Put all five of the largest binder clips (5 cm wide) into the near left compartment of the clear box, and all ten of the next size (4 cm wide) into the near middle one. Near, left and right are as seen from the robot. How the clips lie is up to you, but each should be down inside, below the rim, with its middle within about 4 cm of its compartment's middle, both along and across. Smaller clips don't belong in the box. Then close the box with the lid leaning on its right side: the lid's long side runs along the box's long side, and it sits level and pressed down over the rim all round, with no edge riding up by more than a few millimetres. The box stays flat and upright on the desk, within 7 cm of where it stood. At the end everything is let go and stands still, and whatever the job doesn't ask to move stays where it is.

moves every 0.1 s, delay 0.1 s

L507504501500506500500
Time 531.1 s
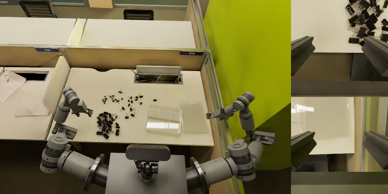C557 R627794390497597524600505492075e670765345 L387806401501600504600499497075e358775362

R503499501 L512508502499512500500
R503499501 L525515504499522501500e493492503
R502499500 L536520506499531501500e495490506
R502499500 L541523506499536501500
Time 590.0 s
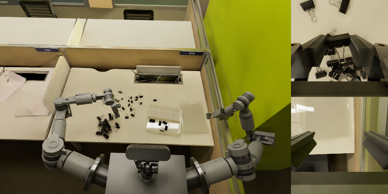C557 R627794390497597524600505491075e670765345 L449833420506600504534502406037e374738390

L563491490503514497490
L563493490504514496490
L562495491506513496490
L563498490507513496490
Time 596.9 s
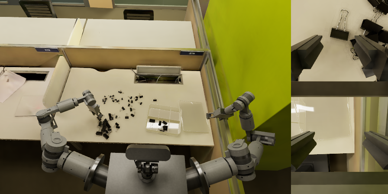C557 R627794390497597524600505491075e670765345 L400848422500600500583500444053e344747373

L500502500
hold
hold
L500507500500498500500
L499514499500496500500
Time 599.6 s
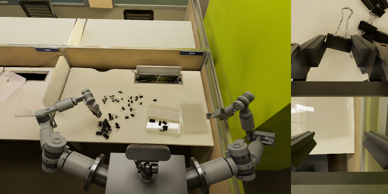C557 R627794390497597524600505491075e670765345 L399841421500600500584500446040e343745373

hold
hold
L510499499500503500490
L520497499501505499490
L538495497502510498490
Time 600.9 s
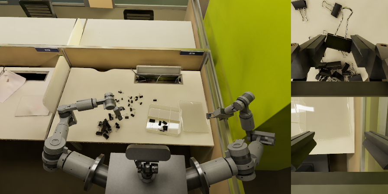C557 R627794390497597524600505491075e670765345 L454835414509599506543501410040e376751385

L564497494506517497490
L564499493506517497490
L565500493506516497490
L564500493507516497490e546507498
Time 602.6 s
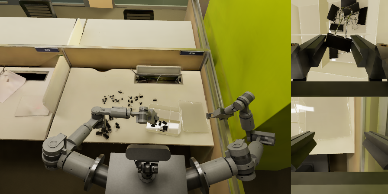C557 R627794390497597524600505491075e670765345 L526835406527594520486524404040e429751379

L525503500497486504500
L529504500497484505500
L520513499498491503500
L510522498
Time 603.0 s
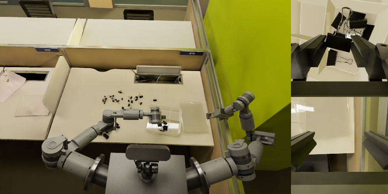C557 R627794390497597524600505491075e670765345 L537838405519596520503520402040e445748372

L502527499e505505494
L499528499e503505495
L497522500
L496516501
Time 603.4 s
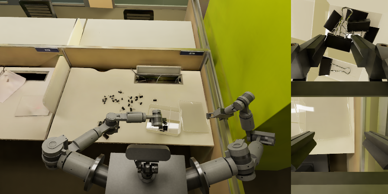C557 R627794390497597524600505491075e670765345 L536849405518596520503520402040e449750368

L497509500500500500514
L499503499500500500508
L500500500500500500505
hold
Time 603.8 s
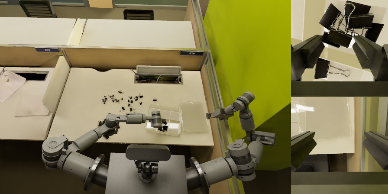C557 R627794390497597524600505491075e670765345 L535851405518596520503520402049e449751367

hold
hold
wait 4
L500490500
L501480500
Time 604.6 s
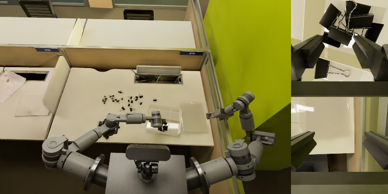C557 R627794390497597524600505491075e670765345 L535850404518596520502520402048e448750369

L500469500
L498461500
L484472498500505501500
L471486496500510502500e464492526
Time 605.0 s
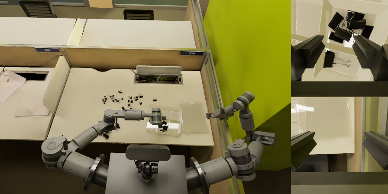C557 R627794390497597524600505491075e670765345 L533836404519596519499520402048e441746376

L454496493500515503500e448497528
L441500490500520503500
L435502491500521504500
L435503491500521504500
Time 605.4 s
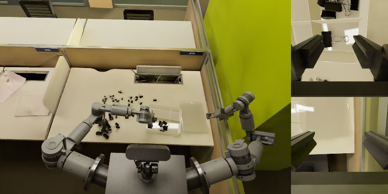C557 R627794390497597524600505491075e670765345 L511835401519597514471520406048e420744386

L437502489499521504504
L435502490499520505500
L435503490500520504505e442504499
L435503490500521504500e441504495
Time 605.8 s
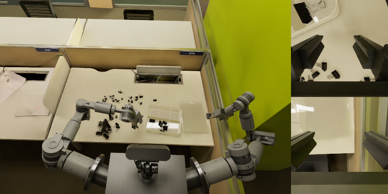C557 R627794390497597524600505491075e670765345 L483837397516598509440516421051e394744390

L435504488499521505500
L435502490499520504500
L435502490499520504500
L435502489499520504500
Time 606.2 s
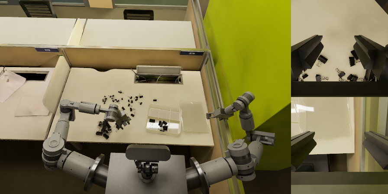C557 R627794390497597524600505491075e670765345 L455837394512599504417512446052e371743387

L436502490500520504506e450498479
L436502489500520505506e451499476
L435504486499520505506
L435503489499520504500
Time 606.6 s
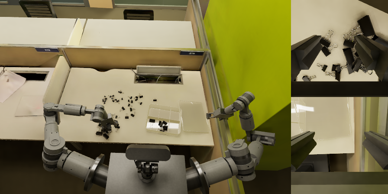C557 R627794390497597524600505491075e670765345 L428839390505600501403506476057e350739380

L442503491500518504500
L448503492500515504500e466494473
L465513494500509502500e478506478
L480523496500503501500
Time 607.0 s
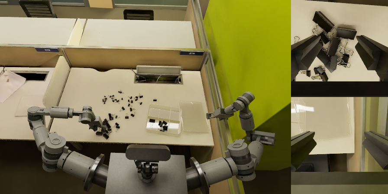C557 R627794390497597524600505491075e670765345 L407841387501600500400501499057e336736371

L491523497
L497519499
L500511500
L500503499e500506497
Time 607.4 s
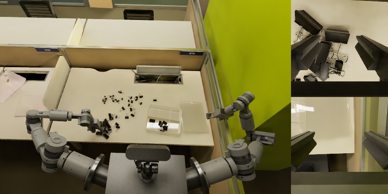C557 R627794390497597524600505491075e670765345 L405849387500600500400500500057e334739368

Le499505497
hold
hold
hold
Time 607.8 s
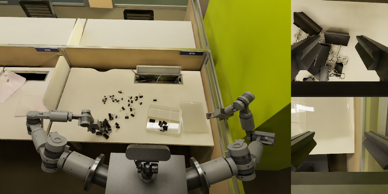C557 R627794390497597524600505491075e670765345 L405850386501600499400501500057e334741368

L501503502500506500500
L501506504500511500500
L501509504500508500500
L501511503500505500500
L501513501
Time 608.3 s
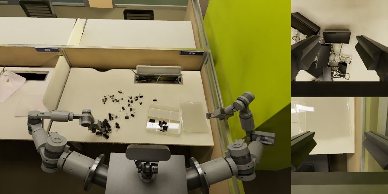C557 R627794390497597524600505491075e670765345 L405853388501600500401501512057e335742368

L501514500e503514495
L500513499e502515494
L500500500
L500500500500500500500
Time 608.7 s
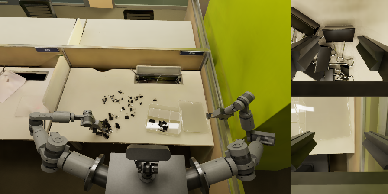C557 R627794390497597524600505491075e670765345 L408853390502600501401502516060e336744368

L490509489498500502500
L496500495
L499494499
L500486500
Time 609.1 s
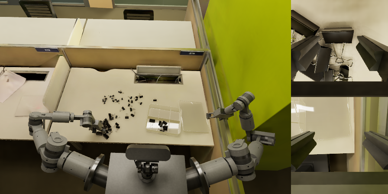C557 R627794390497597524600505491075e670765345 L405855388501600500401501515060e336743368

L500482500
L500474500
L500466501
L500472501e497497499
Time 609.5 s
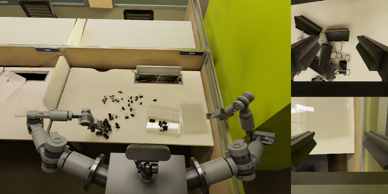C557 R627794390497597524600505491075e670765345 L405844387500600500401500516060e334740368

L500481501e498503497
L500491500
hold
hold
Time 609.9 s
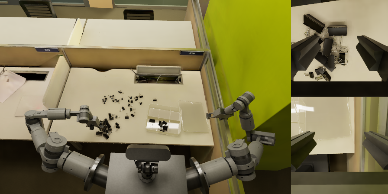C557 R627794390497597524600505491075e670765345 L405838388501600501401500515060e333739368

hold
L501512499499499501500
L502524498
L502525498500498500500
L502522498
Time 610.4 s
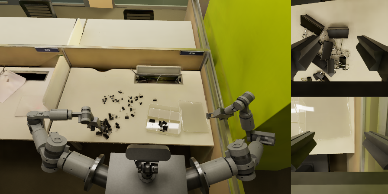C557 R627794390497597524600505491075e670765345 L406846388500600500401500513060e335742367

L501512499e503513496
L500503500e501508496
hold
hold
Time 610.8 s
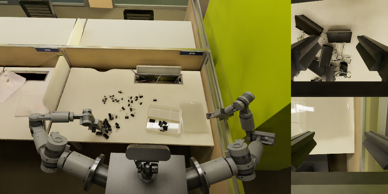C557 R627794390497597524600505491075e670765345 L406849387500600499401500513060e335746366

hold
L500506501
L499513503
L499516502
L500516500
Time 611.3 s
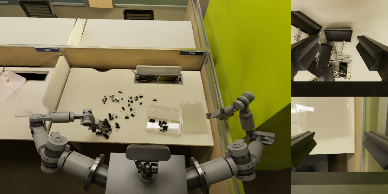C557 R627794390497597524600505491075e670765345 L406853388500600500401500512060e336747366

L500515500
L500514500e502512494
L500508499500500500478e501510494
L500503497500500500478
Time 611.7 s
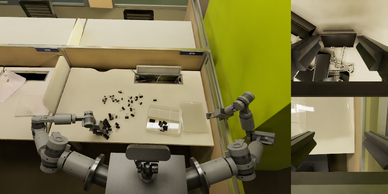C557 R627794390497597524600505491075e670765345 L406859388500600499401500513053e337750365

L499500500500500500485
L499500500500500500490
L500500500500500500490
L500500500500500500490
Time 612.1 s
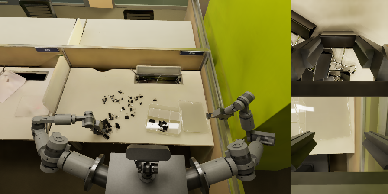C557 R627794390497597524600505491075e670765345 L406858388501600500401501513049e337751364

L500492499
L500484498
L499484494
L499485492
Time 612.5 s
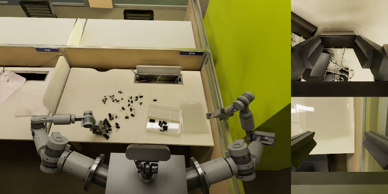C557 R627794390497597524600505491075e670765345 L406854386500600500401500513049e335750364

L498489485
L498493478e492506487
L498484484e494504490
L499474494
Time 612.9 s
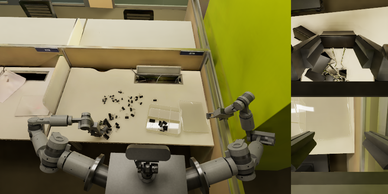C557 R627794390497597524600505491075e670765345 L405849379500600499401500513049e333749362

L500475498
L500480500
L499490500
L500498500
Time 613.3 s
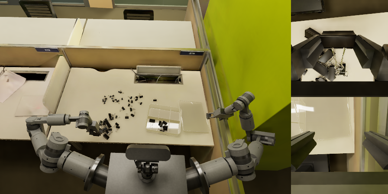C557 R627794390497597524600505491075e670765345 L405840380500600500401500513049e332747362

hold
hold
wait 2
L510498503500495500490
L520497507500491499490
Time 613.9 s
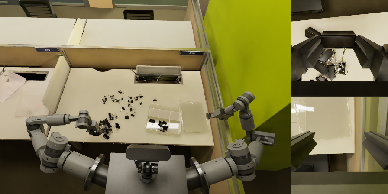C557 R627794390497597524600505491075e670765345 L406840380499600500400499509049e335749363

L538495513500484498490
L552492517501477498490
L560491519501475498490e557532524
L563491520500474498490e562530522
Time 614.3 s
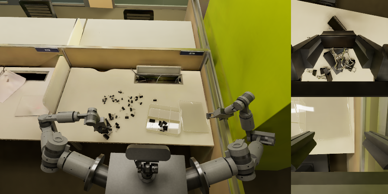C557 R627794390497597524600505491075e670765345 L426837386502600501403502477049e351756371

L565493520500474498490
L564494520501474498490
L564495520501475497490
L564496520500476496490
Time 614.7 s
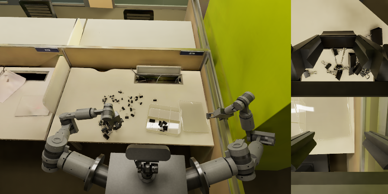C557 R627794390497597524600505491075e670765345 L453835394505600503421505439049e377764377

L563498520500475495490
L564500520500475495490
L562501521500476496490
L562501520500476496490
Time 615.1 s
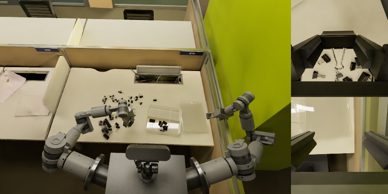C557 R627794390497597524600505491075e670765345 L479834402509599505451509413049e400764379

L556500518500478496490
L551500515500481496490
L535500511500487497490
L522500507500492498490
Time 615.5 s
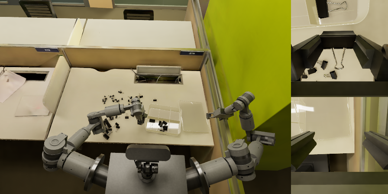C557 R627794390497597524600505491075e670765345 L501835407514599508477511403049e418762378

L511499503500496499490
L503499501
hold
hold
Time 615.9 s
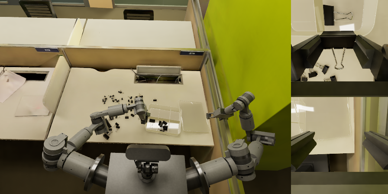C557 R627794390497597524600505491075e670765345 L503834409514599508481511402049e422761377

hold
L510501497500500500507
L520502493
L533502489499501499500
L543502487498501499500
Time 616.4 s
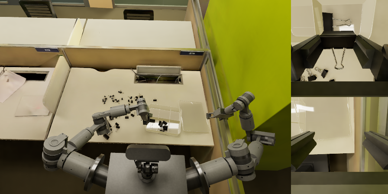C557 R627794390497597524600505491075e670765345 L511835406514599508481510402049e428759376

L534505490e528485496
L523508492499500499500e517488498
L511519497
L503529498
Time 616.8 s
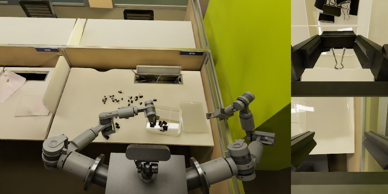C557 R627794390497597524600505491075e670765345 L522839403516599506481509402049e437756373

L500531499
L500530499
L502524499e505499497
L503518499e505496500
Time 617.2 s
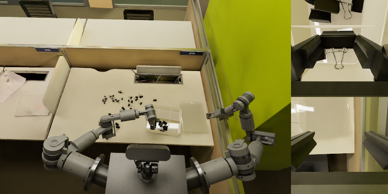C557 R627794390497597524600505491075e670765345 L522852402515599506481508402049e439759370

L501509500500500500514
L501502500500500500508
L500500500500500500505
hold
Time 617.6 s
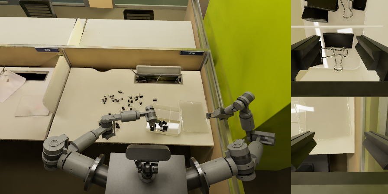C557 R627794390497597524600505491075e670765345 L522854402515599506481509402057e440758370

hold
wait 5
L500490500
L500480500
L499466500
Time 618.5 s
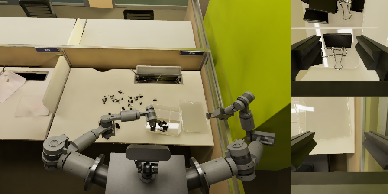C557 R627794390497597524600505491075e670765345 L523850402515599506481509402057e438757372

L497456501
L488467498500498500500e482485519
L478480495499495501500e475492517
L460492490498490501500
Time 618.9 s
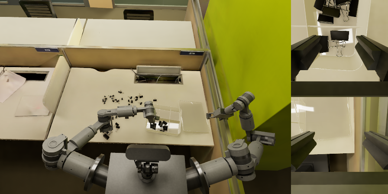C557 R627794390497597524600505491075e670765345 L518836401515599506485508401057e430754378

L445500487498485502500
L439503485498483502500
L436505486498482502500
L437504483498483502500
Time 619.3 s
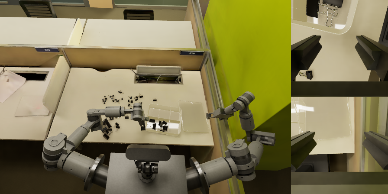C557 R627794390497597524600505491075e670765345 L493836395511599506511505401057e410760380

L436504483497482502500
L436504484497482502500
L436503484498483502500
L437503483498483502500e452518479
